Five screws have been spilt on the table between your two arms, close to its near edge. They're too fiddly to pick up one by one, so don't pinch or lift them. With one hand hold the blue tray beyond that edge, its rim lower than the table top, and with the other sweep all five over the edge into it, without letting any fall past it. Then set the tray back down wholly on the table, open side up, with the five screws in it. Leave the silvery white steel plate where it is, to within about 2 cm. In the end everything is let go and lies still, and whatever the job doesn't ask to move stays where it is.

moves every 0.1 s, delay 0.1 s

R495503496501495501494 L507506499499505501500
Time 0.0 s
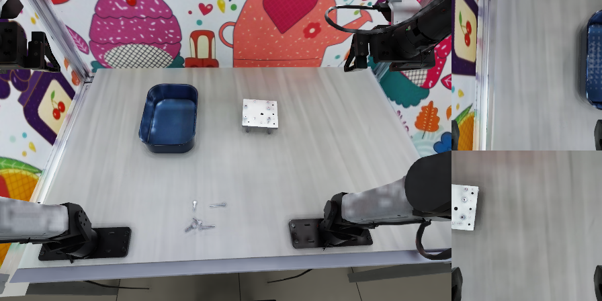C558 R581580355498589545600500504098 L407580346497589546600500507098

R489507491502489502494 L514511499498510503500
R481509486504481504489 L523517498497516505493
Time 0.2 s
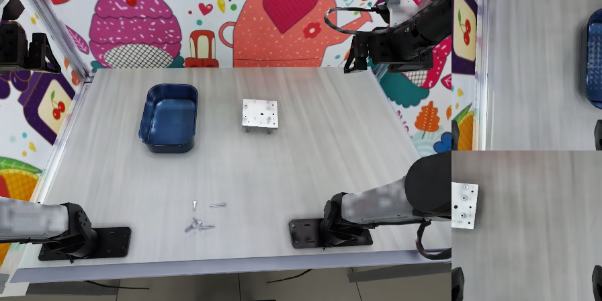C558 R580583354496590543600501507093 L408582346498590544600500505098

R476505482507476505492 L529518497498521507493
R473504480509473506488 L531519495498524508492
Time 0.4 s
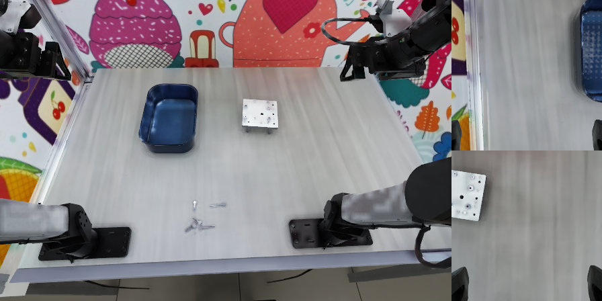C558 R577585351489590543599504516085 L414586346501591542600501494092

R471505481509471506491 L530520495497524508495
R471507481509470506487 L530520496497525508493
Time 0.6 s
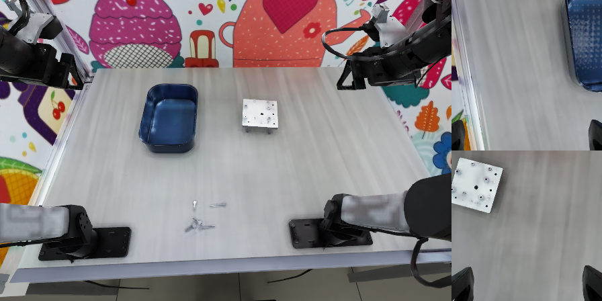C558 R575587349483589543596506525079 L418589345503592540599503485089

R471507482509470507491 L529520497497525509495
R471506482510470507488 L529521496498525509493
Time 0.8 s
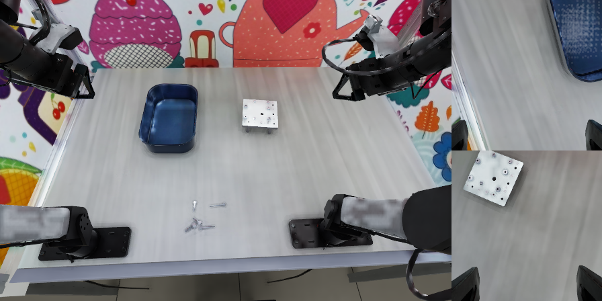C558 R570590344472587541591510541069 L425594344506593535595506469084

R470506482510469507492 L529521496498525508495
R469506480510469507488 L529521496498524508493
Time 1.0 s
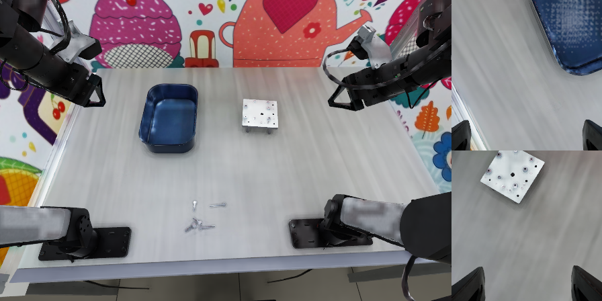C558 R566592342463584539584512554061 L430598344507594532590508456079

R469507479510469508491 L529520497498524508495
R470506479511470508487 L529522497497525508494
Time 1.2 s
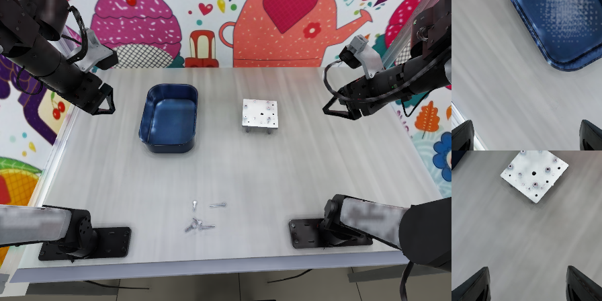C558 R562595338455582534574514565053 L435601343508595530583510445075

R470506479511470508491 L529525498496525508500
R471506480511470508488 L529526498496525508493
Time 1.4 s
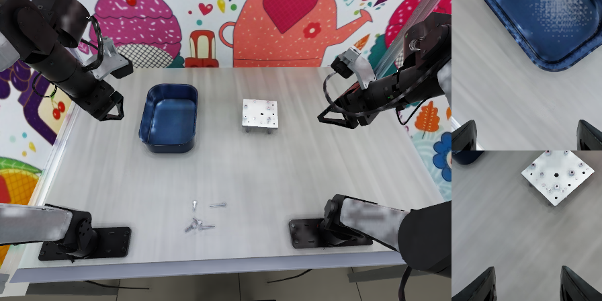C558 R559597336449580531567514573047 L439604342509596528577511437072

R470506480511470508492 L530526497496525508495
R469506479511470508488 L530525497496525508493
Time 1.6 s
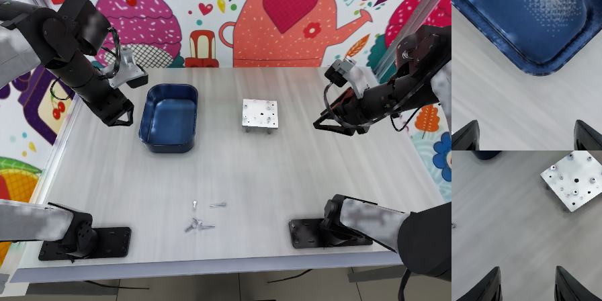C558 R554600332441577525553514584037 L445610342509597523565512425067

R469506478511470509491 L530526497496525508495
R470506478510471509487 L528527498496525508493
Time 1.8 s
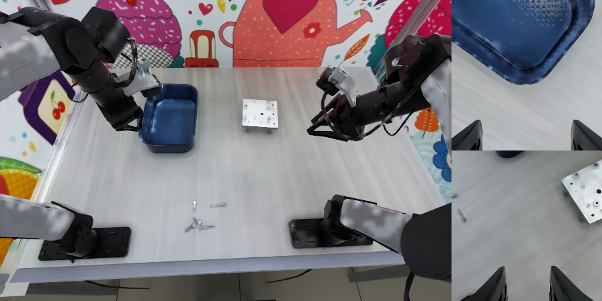C558 R551602330437575519543514589031 L449613341508598520558512419063

R471507478510471509492 L527527498496525508495
R472507478510471509488 L523529498496525508493
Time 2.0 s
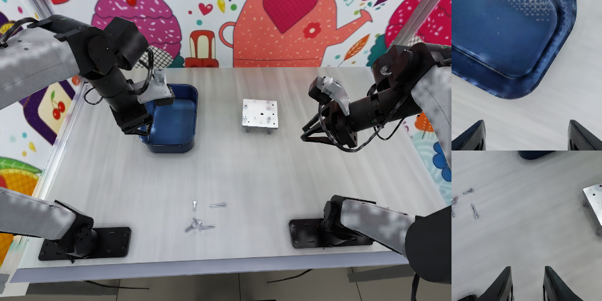C558 R547604326432572512530512595023 L454617341507598517547511412059

R474507479509473509491 L518528498496524507495
R480503485507480508495 L511521498497519506500
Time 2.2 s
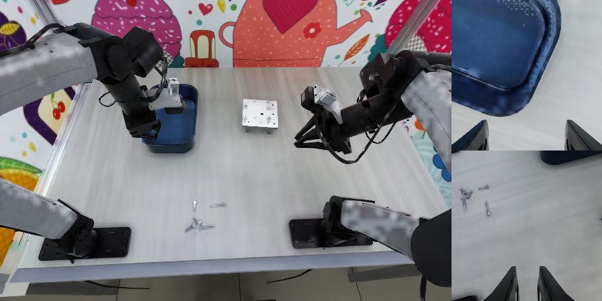C558 R542606321428569502511510599013 L459623341505599512533510406054

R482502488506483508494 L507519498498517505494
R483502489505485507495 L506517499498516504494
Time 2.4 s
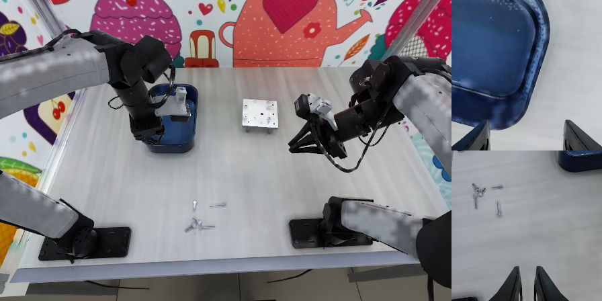C558 R540607319426568497503508600008 L460625340504599511525509404051

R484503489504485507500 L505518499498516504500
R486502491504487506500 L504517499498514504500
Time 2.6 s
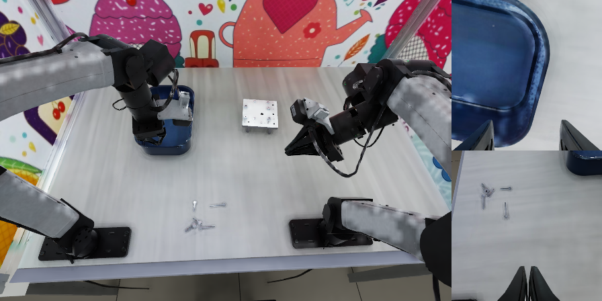C558 R538609317426566491495507600005 L461628340503600509519508402048

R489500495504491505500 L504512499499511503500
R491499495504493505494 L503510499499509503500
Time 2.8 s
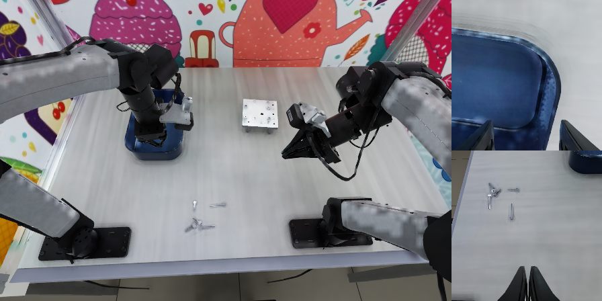C558 R536609316425566488489506599005 L461630340502600508514507401048

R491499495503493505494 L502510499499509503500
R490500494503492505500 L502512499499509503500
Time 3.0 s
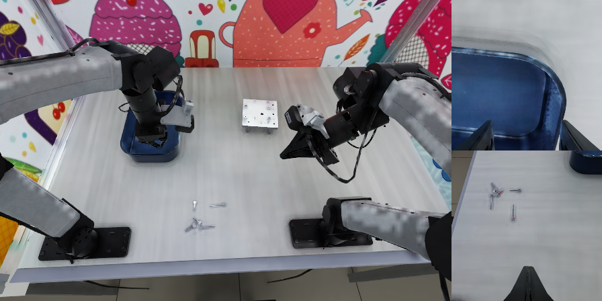C558 R536610316425565487488505599000 L461631340502600508511507401048

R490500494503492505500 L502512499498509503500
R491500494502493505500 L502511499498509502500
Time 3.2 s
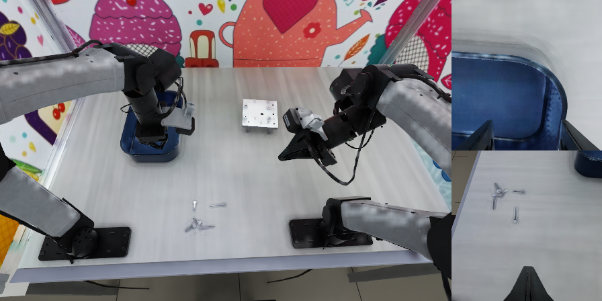C558 R535610315425565485484504599000 L461632340501600507508507401048

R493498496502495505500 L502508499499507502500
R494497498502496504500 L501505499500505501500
